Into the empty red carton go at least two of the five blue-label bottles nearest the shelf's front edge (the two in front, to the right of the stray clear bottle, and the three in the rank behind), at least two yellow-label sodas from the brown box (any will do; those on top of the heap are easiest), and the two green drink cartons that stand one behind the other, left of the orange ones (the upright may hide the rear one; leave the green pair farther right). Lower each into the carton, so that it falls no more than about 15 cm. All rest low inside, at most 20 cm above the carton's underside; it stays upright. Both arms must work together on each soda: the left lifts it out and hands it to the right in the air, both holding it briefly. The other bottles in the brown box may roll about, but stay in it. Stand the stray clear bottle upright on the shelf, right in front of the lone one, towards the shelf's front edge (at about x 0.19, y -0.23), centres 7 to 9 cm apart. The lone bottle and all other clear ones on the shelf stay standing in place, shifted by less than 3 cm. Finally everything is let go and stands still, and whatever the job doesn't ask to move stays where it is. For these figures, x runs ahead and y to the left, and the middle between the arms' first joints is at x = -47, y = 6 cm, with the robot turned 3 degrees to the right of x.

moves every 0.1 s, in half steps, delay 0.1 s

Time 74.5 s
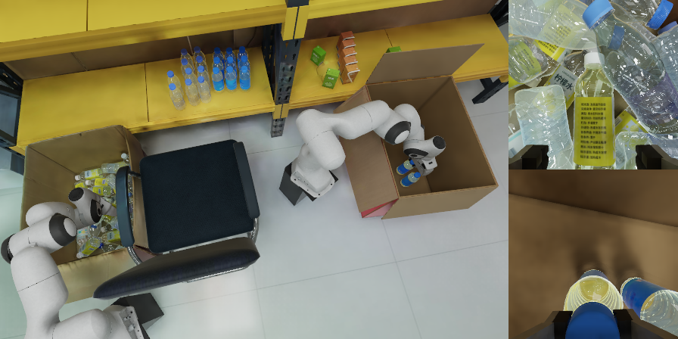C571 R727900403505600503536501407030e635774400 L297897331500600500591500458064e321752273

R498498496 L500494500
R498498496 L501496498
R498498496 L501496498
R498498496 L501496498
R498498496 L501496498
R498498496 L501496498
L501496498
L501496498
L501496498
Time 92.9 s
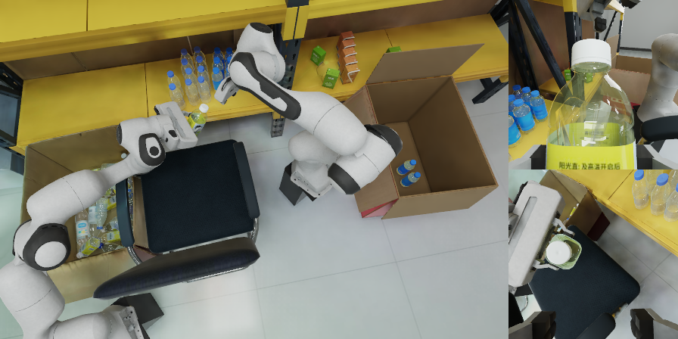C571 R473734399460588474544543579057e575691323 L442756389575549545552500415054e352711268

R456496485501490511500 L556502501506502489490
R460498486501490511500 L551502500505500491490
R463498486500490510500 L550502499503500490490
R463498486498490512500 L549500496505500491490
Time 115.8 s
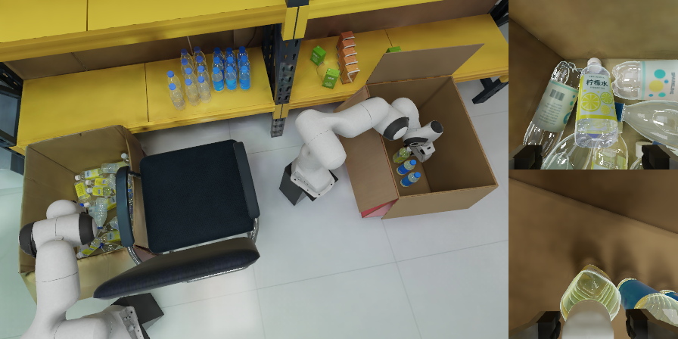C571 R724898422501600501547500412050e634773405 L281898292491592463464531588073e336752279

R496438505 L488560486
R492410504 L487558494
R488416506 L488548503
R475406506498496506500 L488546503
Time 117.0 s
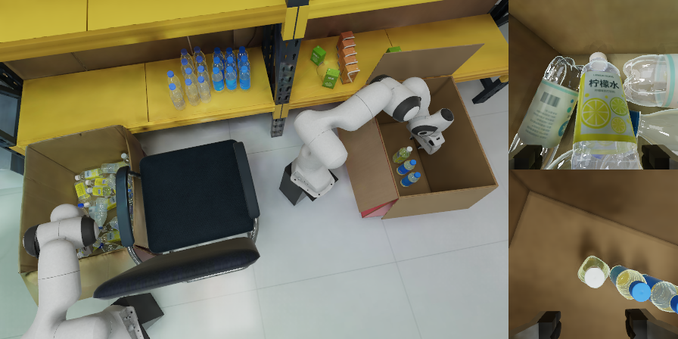C571 R720871421500600497550498413049e631744410 L280908286490592463464532588073e333761278

R443412498496488515500 L489542501
R437404496495486516500e466396498 L490544500
R447422499497488513500e471416495 L492540501
R442420500499490514500 L492540501
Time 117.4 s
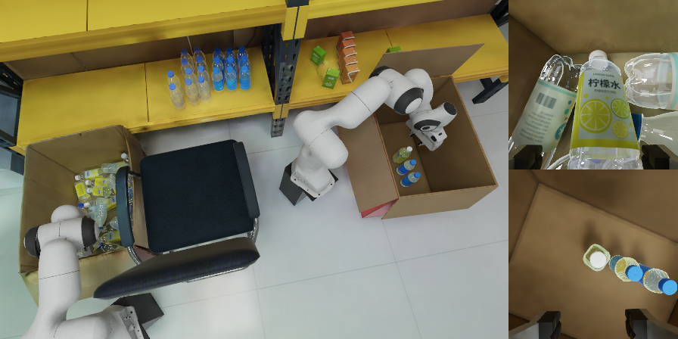C571 R715860421496600494554497416049e628733411 L280911286490592463464531588073e332763277

R437418499498490516500 L493540499
R433414498498488516500 L493540499
R443426501497488513500 L492538501
R446430500497488513500 L492536501
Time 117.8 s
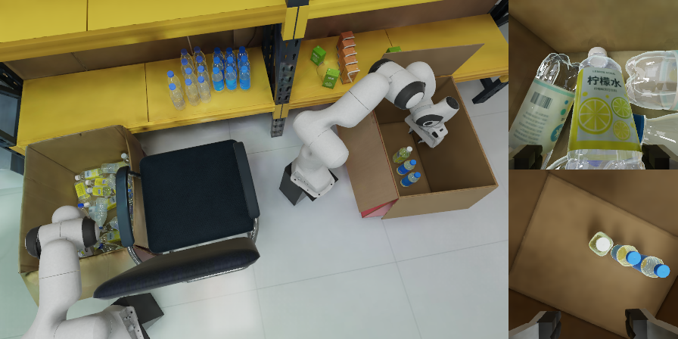C571 R708851420491599491557498418049e624723411 L280912285490592463464531588073e332765277

R450440499498488512500 L492532501e482530491
R454446500498490512500 L493530502e480526489
R460452499498490512500 L492530504
R464456500500492510500 L490528503
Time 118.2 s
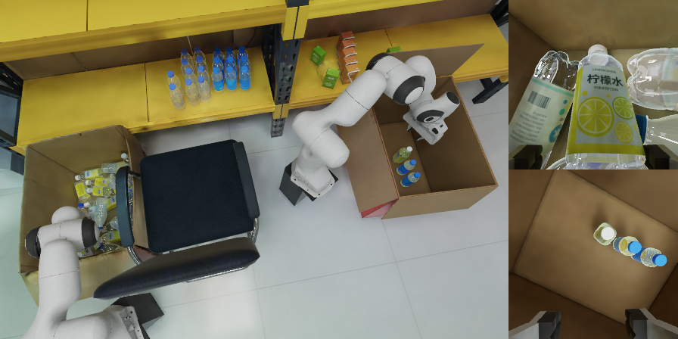C571 R703844420488599489560498420049e620716411 L280914285491593463464531588073e331766277

R470460499499492507500 L490524503
R472464500499492507500 L492520504
R473464502499492507500 L495518503
R475466503501494508500 L496516505
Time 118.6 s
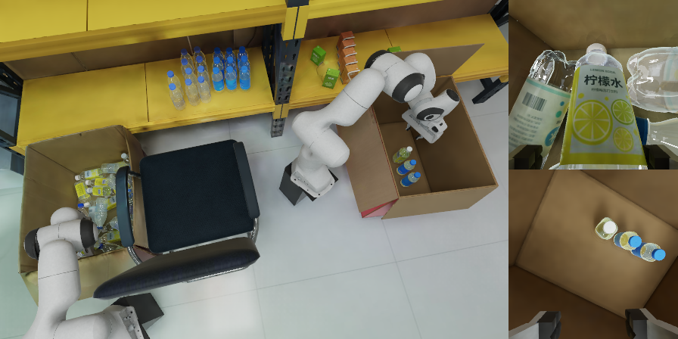C571 R700841420487598487562498421049e618713411 L279915285491593463464531588073e330767276

R475464503501494508500 L498512503
R480470502501494508500 L497508500
R483474502502494507500
R488478503502496507500
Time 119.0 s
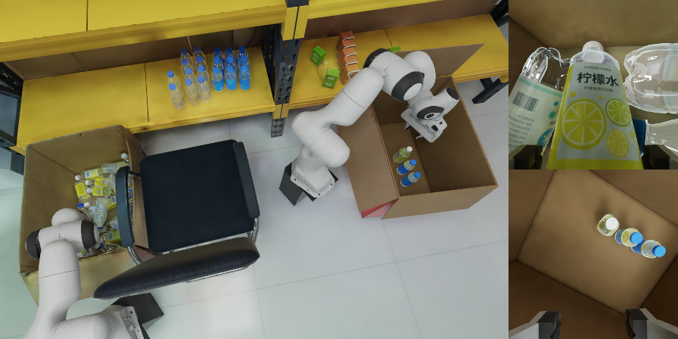C571 R698839420486598486563498422049e616711411 L279917285490593464463531588073e329769276

R488480503502496504500 L500496500
R490480503502496504500 L500496500
R489480504502496504500 L500496500
R492482504502496504500 L500496500
R493486502 L500496500
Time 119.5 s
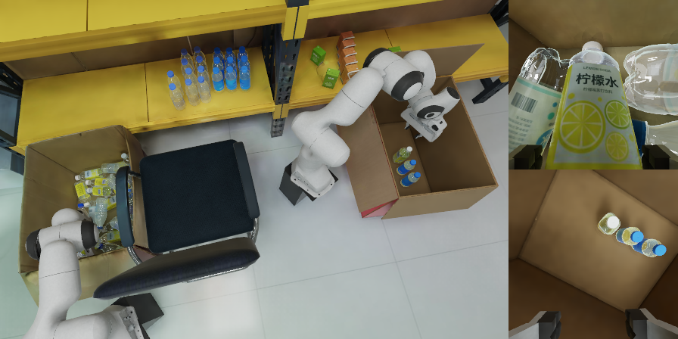C571 R697837420485598486564499423049e615710410 L278918285490593464463531588073e329769276

R496494502 L500496500
L501496498
L501496498
R502504501 L501496498
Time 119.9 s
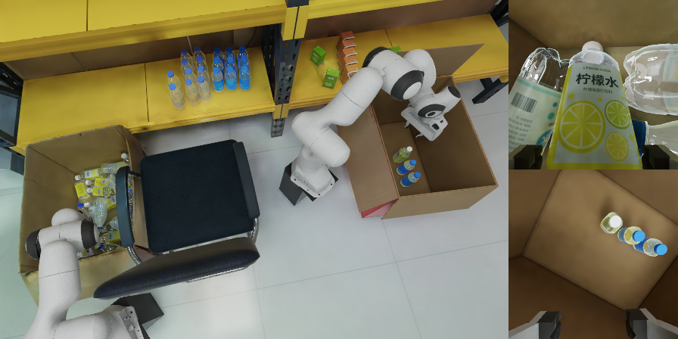C571 R696836420484598486564500424049e615709410 L278918285490593464463531588073e329769276

R503504500 L501496498
R504504501 L501496498
R504504501 L501496498
R504504501 L501496498
R504504501 L501496498
R504504501 L501496498
R504504501 L501496498
R504504501 L501496498500500500460
R504504501 L501496498500500500460
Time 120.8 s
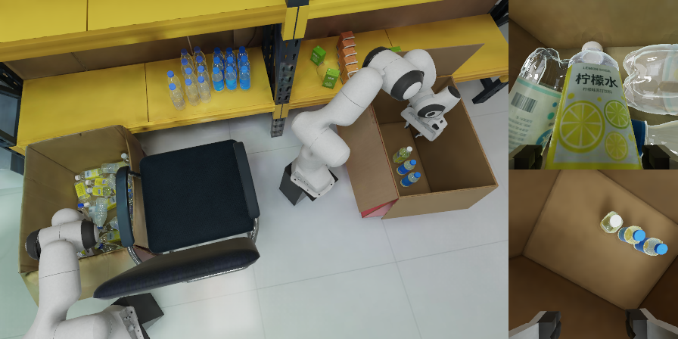C571 R696836420484598486564500424049e615709410 L278918285490593464463531588065e329769276

R504504501 L501496498500500500460
R504504501 L501496498500500500460
R504504501 L501496498500500500460
R504504501 L501496498500500500460
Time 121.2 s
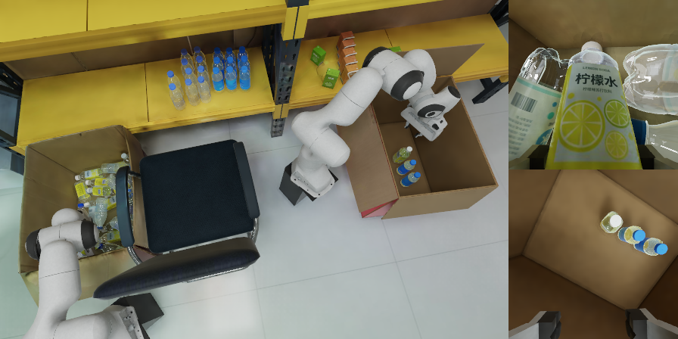C571 R696836420484598486564500424049e615709410 L278918285490593464463530588056e329769276

R504504501 L515450504
R504504501 L529404508
R503502500 L529408508
R502502501 L525426507
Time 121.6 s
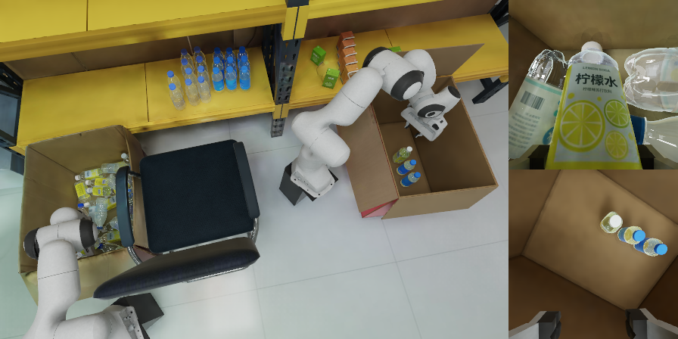C571 R697836420484598486565500424049e615709410 L280913286490593464463530588056e330765276

L516456502
L505482497
L499500494
L494506498
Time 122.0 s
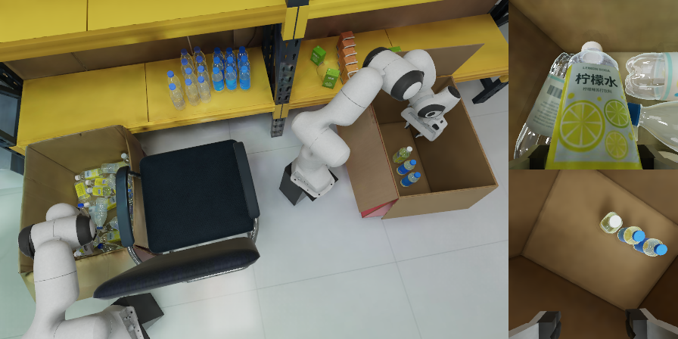C571 R697836420484598486565500424049e615709410 L283905286491593464463530588056e332756278

L492508504
L492506507
L492506507
L492508507
L495508506
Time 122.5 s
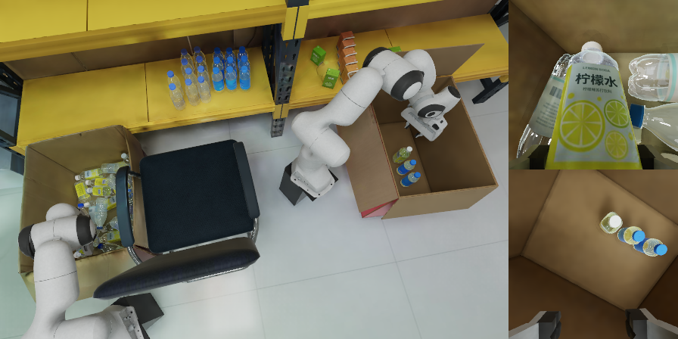C571 R697836420484598486565500424049e615709410 L283905286491593464463531588056e333756278

L495508506
L496508505
L499508502
L500504500
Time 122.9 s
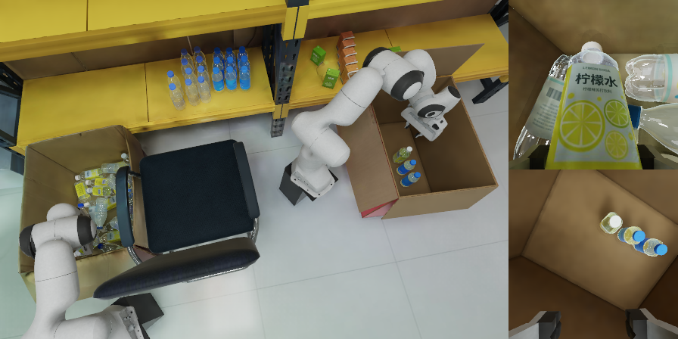C571 R697836420484598486564500423049e615709410 L282905286490593464463530588056e333757278

hold
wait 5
R479488501502496504500 L507470511
R459476503505490507500 L512442520500502500490
R438462504507486511500 L516416528
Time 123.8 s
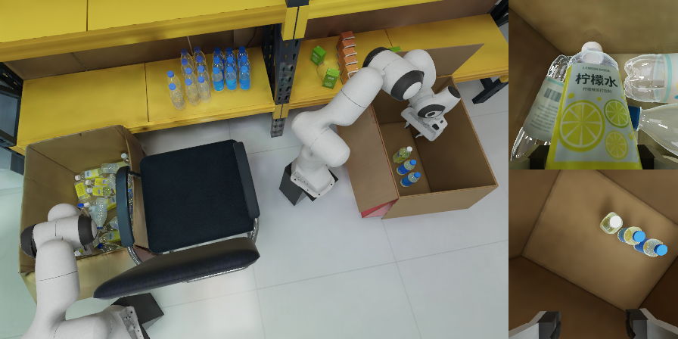C571 R697836420484598486565500424049e615709410 L282905287489593464464530588056e333757278

R435458505507488511500 L520414523
R424448506508488512500 L527404521501504498490
R415442504507486513500 L529400518504506498490
R408438503508484516500 L532396518504510498490
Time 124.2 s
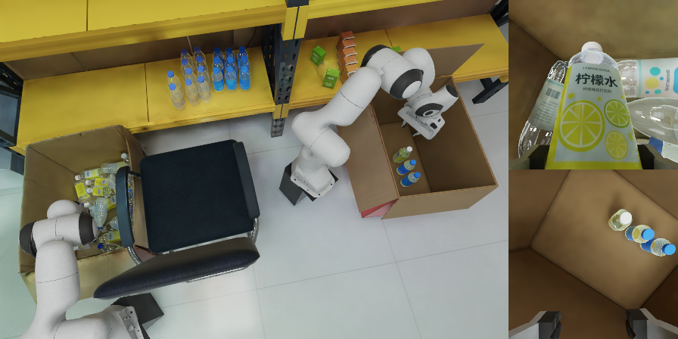C571 R691834421482598488570504428049e612705409 L283896294487593465466529589056e337750279

R419446502507486513500 L530412511502508497490
R418444501506486512500 L530410514504512498490
R414444498504484514500 L532410518504516498490
R408442496503482515500 L533406523504518498490
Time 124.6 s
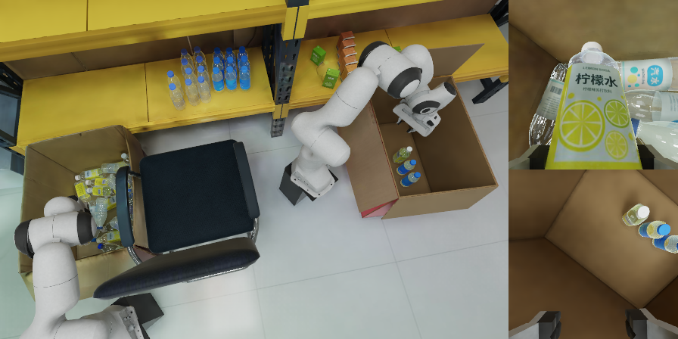C571 R682828422478597490573510433049e607699406 L286885299485594469470526592056e341740278

R421448496503484512500 L529418518504516498490
R420446495501482511500 L529416521506520499490
R418444494501480511500 L530414524507522498490
R412442492500480513500 L530410529508526499490
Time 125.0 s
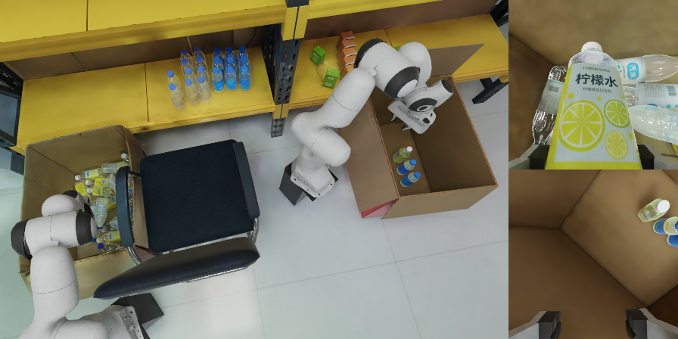C571 R674823424473596492577517438049e602693403 L289875305483595473478523595056e345731277

R423448490498482512500 L528422522508522499490
R422446489498482512500 L529422525508524499490
R419444489498480512500 L530422529510528500490
R413442490500478513500 L533418536513530500490
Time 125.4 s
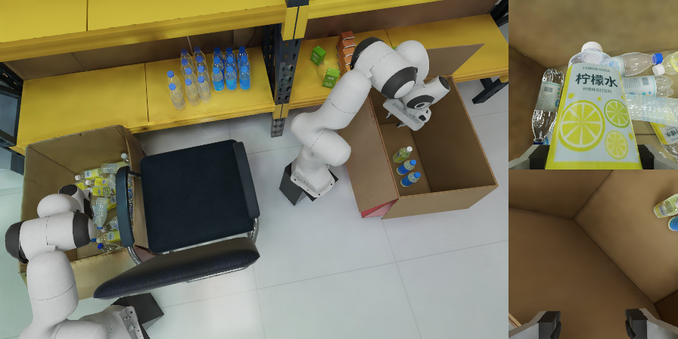C571 R665818425468595492580522444049e597689399 L293865312481596479488519597056e349723274

R425448489500482510500 L527428527510526500490
R423446487500482510505 L529426531511528499490
R420444485500480510505 L529424534511530499490
R413442484500478510500 L533420542514534498490
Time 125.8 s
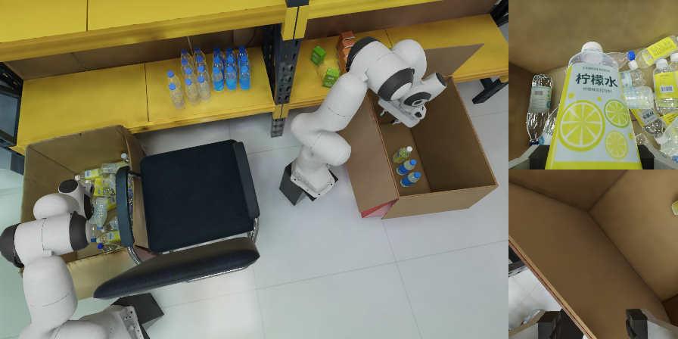C571 R656813425464593492582528450051e592684395 L297856320479597486501515599056e351717271

R427450486498482509500 L528436530511526499490
R423448485498480509500 L531434532512528497490
R418446484498478509500 L535434536514532496490
R412444482498478509500 L538430543515536494490
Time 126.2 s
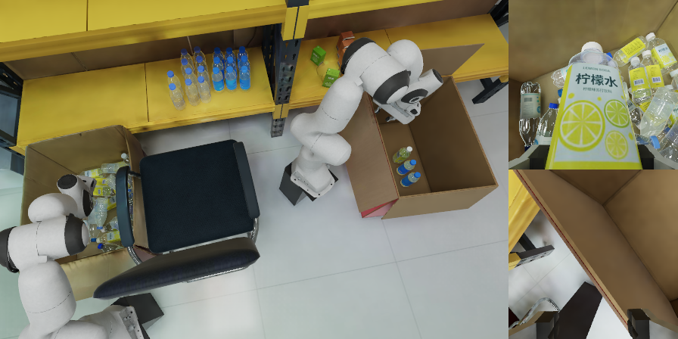C571 R647808426460591491584533456052e586681390 L300848327478597494514510599056e352712268

R407438482498476509500 L541424551516538492490
R402436481500476510500 L540422552517538491490
R405436481500476510500 L536424551517536491490
R407438479498476509500 L535422553519538492490
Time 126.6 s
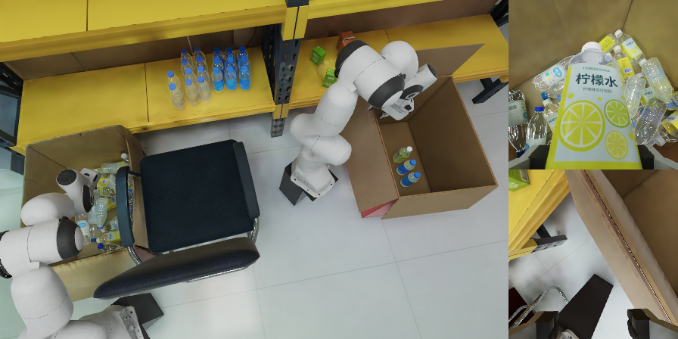C571 R636801427455589490585539464052e580678384 L306839336481598503531503595056e351707264

R406438477499476507500 L534422557518538494490
R410442475499476507500 L534424557518538494490
R410442475499476507505 L534422560518538494490
R410444475499476507505 L537422563517538495490
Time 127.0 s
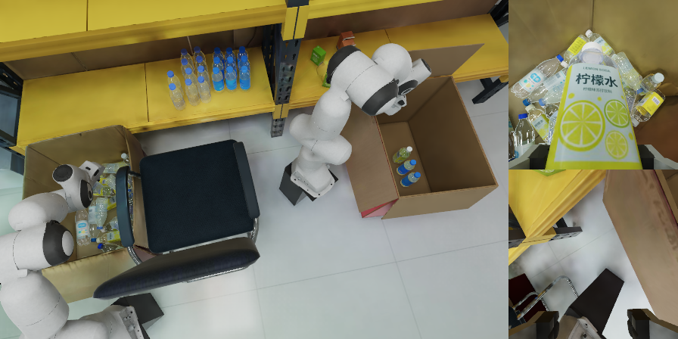C571 R624794428450586488585545473053e573676377 L312830344487598513547495588056e348702260

R412446473498476506500 L536422561517536495490
R412446473501476506500 L538420561518536497490
R412446473501476506500 L541418561517538495490
R412446473503478505500 L542418559517538495490
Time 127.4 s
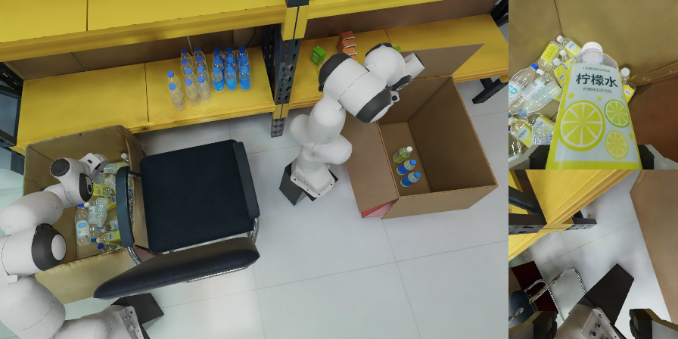C571 R613787428447583484584551482055e567675370 L318822353493597522562487577056e346700258

R410448472503478505500 L545416559517536495490
R409448473505480507500 L546414557517534495490
R407448475507480508500e448516405 L550414555517534495490
R429462477506486505500e461514420 L536432539514526496490
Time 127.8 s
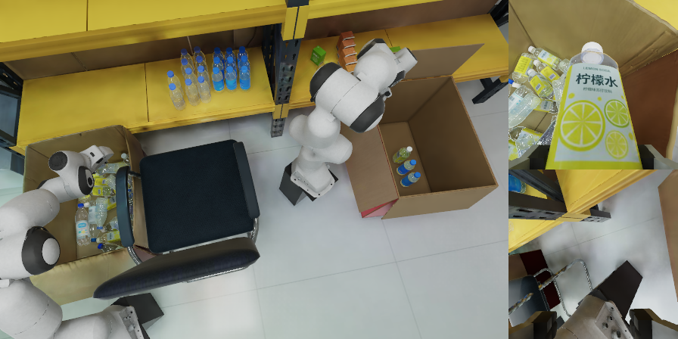C571 R602781427445581481583555492055e561675362 L326812362500596530575480564056e343698256

R429462477506486505500 L537432537514524496490
R426462474508488506500 L540430540514526496490
R419458474508486509500 L548422546517530495490
R433466475508488506500 L538430535514524496490
